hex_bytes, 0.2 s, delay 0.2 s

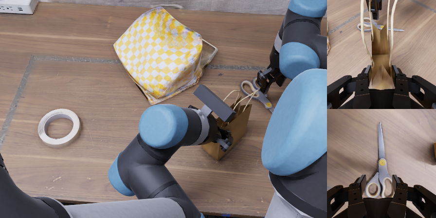R 310 767 574, 0 100 0, -87 0 -49, 48. L 136 718 405, 49 77 41, 65 -1 -76, 36. Camera 847, 0 84 54, 100 0 0

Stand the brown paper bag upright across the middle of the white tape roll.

8008008008008008006FA822800776800800800FFF
